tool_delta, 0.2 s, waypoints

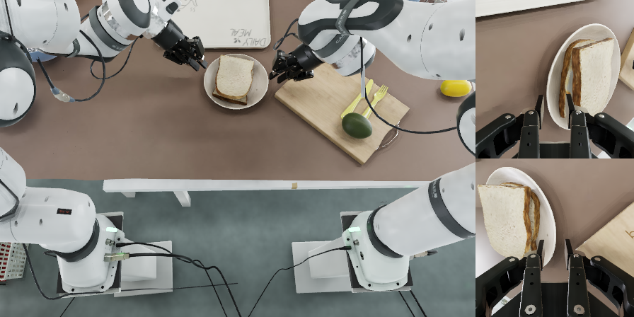R 129 839 576, -56 83 4, 83 56 -6, 29. L -98 837 613, 58 80 -13, 78 -60 -17, 29. Camera 901, 2 93 36, 100 -2 0

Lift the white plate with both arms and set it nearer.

R500500500500500500501 L486493496506504496499
